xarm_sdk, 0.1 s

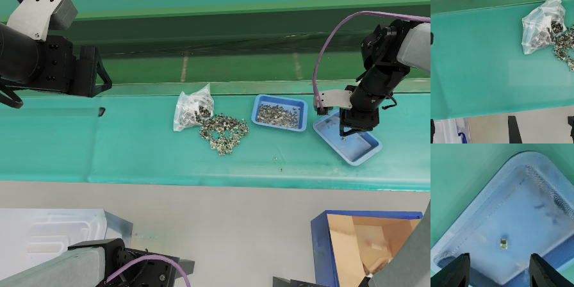R 405 -244 68, -3 0 -100, 99 -13 -3, 40. L 271 281 317, 48 3 -88, 1 -100 -2, 90. Camera 57 0 559, 46 14 -88, 16 -98 -8
right.set_servo_cartesian([404.5, -243.6, 68.2, -178.5, -0.1, 82.4])
right.set_gripper_position(376)
left.set_servo_cartesian([270.8, 280.7, 316.8, -178.5, -28.7, -0.1])
left.set_gripper_position(850)

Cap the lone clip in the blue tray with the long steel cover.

right.set_servo_cartesian([406.5, -242.7, 73.6, -179.2, 0.0, 82.2])
right.set_gripper_position(384)
left.set_servo_cartesian([270.7, 280.7, 316.8, -178.5, -28.7, -0.1])
